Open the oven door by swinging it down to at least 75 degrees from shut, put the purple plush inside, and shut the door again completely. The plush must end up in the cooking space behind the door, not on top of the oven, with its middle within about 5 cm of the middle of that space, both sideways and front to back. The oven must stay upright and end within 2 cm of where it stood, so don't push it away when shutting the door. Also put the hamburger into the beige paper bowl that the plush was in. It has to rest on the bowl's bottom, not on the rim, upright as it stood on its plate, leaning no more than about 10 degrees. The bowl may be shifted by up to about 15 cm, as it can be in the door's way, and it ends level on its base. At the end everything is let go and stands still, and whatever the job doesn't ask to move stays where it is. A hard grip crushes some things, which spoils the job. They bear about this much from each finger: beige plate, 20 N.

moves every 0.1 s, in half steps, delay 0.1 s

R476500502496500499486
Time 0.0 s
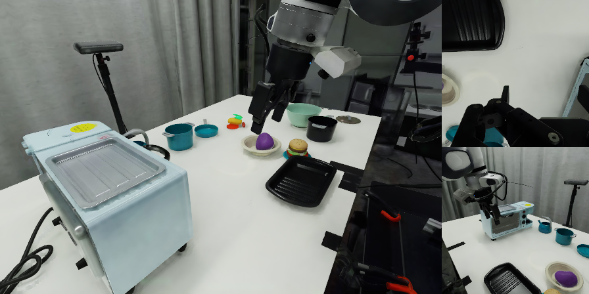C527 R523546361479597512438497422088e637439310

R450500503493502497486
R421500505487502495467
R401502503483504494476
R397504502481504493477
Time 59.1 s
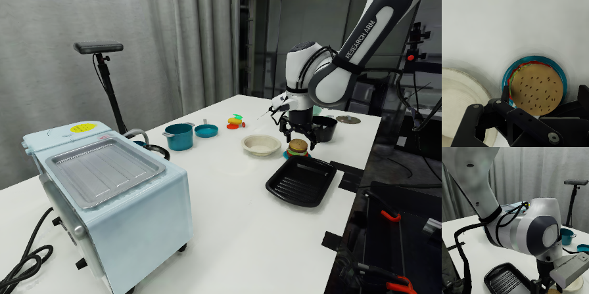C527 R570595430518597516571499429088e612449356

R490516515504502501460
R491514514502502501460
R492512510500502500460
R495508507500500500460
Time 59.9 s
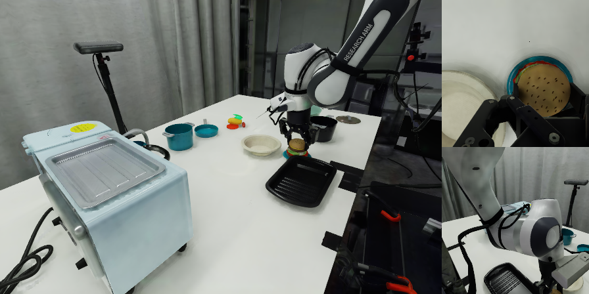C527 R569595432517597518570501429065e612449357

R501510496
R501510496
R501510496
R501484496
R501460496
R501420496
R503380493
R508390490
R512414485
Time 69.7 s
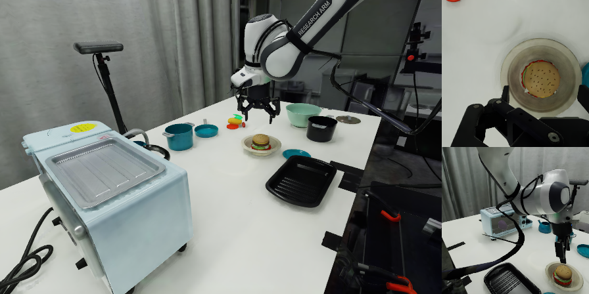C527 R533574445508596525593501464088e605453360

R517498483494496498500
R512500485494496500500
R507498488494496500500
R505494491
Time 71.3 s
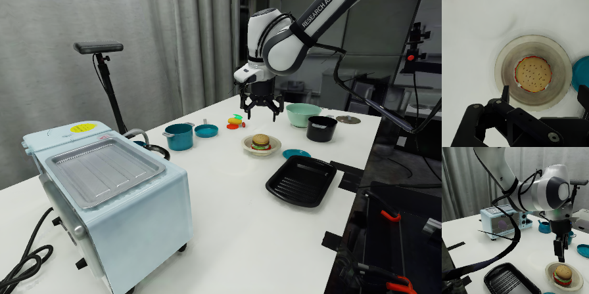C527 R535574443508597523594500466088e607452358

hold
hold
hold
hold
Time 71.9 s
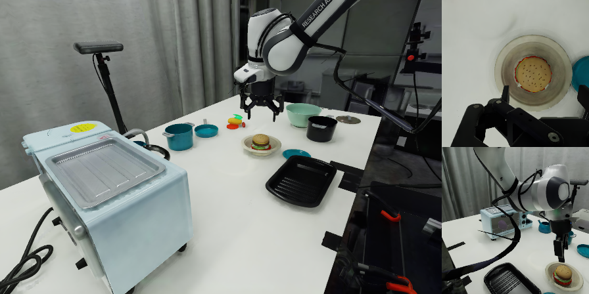C527 R535574443508597523594500466088e607452358

done
